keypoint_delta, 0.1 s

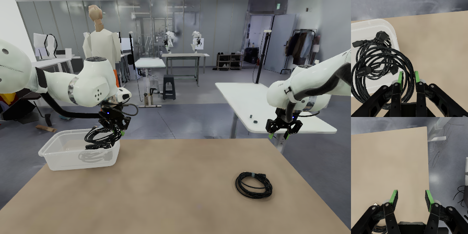R 489 446 706, 2 98 20, 100 0 -9, 61. L -260 411 687, 1 97 24, 100 0 -3, 25. Camera 578, 0 43 90, 100 0 0

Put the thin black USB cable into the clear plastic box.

R500500500500500500500500500 L469500508470500500520500495
